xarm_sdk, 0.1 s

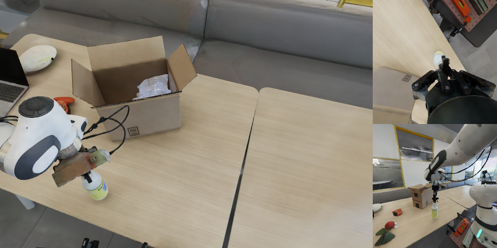R 403 133 257, 0 3 -100, -64 77 2, 21. Camera 96 -232 1028, 56 5 -83, 10 -100 0
arm.set_servo_cartesian([402.8, 133.0, 257.0, 178.7, 0.9, -140.5])
arm.set_gripper_position(198)

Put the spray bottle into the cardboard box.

arm.set_servo_cartesian([415.8, 130.9, 366.9, 179.9, 0.2, -141.1])
arm.set_gripper_position(2)
